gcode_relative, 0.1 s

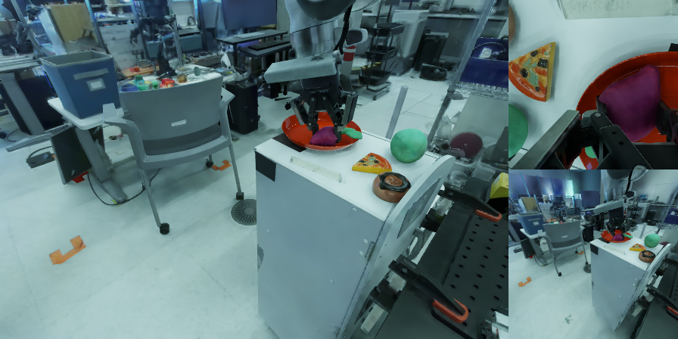R 587 25 422, -27 -5 -96, 94 18 -28, 46. Camera 330 464 687, 61 -53 -59, -67 -74 -2

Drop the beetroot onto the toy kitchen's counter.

G91 G1 X1.6 Y0.6 Z-1.2 A-0.1 B-0.2 C0.0 S6.2
